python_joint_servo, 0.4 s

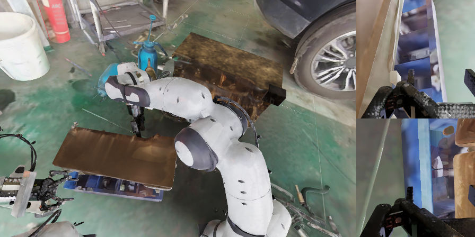R joints 30 40 4 -79 5 88 -52, 464 43 149, -51 -18 -84, -86 18 48, 76. L joints 16 -12 31 -170 -40 113 4, 214 301 129, 10 -83 -55, -91 14 -38, 72. Camera 3 0 920, 58 -16 -80, -9 -99 14
right.servo_j([0.528, 0.703, 0.068, -1.382, 0.096, 1.543, -0.906])
right.gripper.move(0.076)
left.servo_j([0.286, -0.215, 0.536, -2.973, -0.691, 1.979, 0.071])
left.gripper.move(0.072)

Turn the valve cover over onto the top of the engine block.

right.servo_j([0.549, 0.650, 0.035, -1.363, 0.056, 1.553, -0.764])
right.gripper.move(0.088)
left.servo_j([0.377, -0.250, 0.556, -2.935, -0.491, 1.896, -0.106])
left.gripper.move(0.088)
